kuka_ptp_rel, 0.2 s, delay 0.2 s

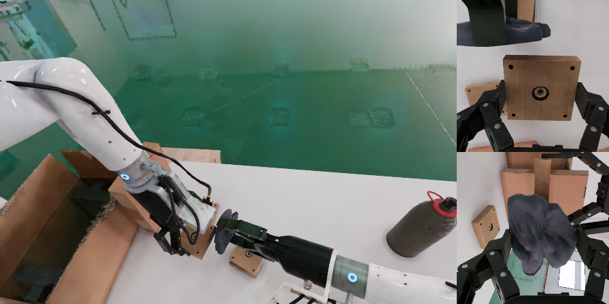R joints 63 -68 -65 46 -30 -52 -122, 417 153 172, 22 95 -22, 4 22 97, 73. L joints -118 51 102 -64 70 78 -8, 391 223 158, -5 -22 -97, -98 21 0, 79. Camera 215 31 712, 61 24 -75, 24 -96 -12

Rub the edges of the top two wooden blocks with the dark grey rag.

R: PTP_REL {A1 -0.16, A2 0.64, A3 0.08, A4 0.54, A5 0.07, A6 -0.12, A7 0.04}
R: GRIP(32.8)
L: PTP_REL {A1 -0.03, A2 0.03, A3 -0.03, A4 0.11, A5 -0.05, A6 0.06, A7 0.11}
L: GRIP(37.9)
